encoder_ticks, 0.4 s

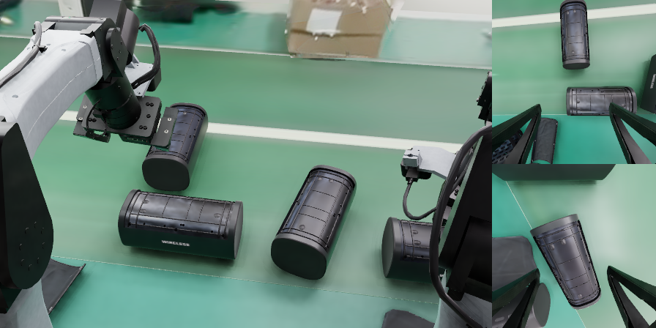R joints -20 115 104 -74 -9 -91, 388 -294 132, 13 12 -98, 94 -32 9, 98. L joints 3 97 94 -60 -1 5, 410 207 211, 45 5 -89, -1 -100 -6, 98. Camera -138 -52 647, 76 11 -64, 14 -99 0
1821,3353,3226,1206,1941,1008,98,2086,3156,3115,1368,2032,2107,98

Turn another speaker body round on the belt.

1859,3312,3173,1257,1940,1187,98,2064,3270,3202,1446,1993,2088,98
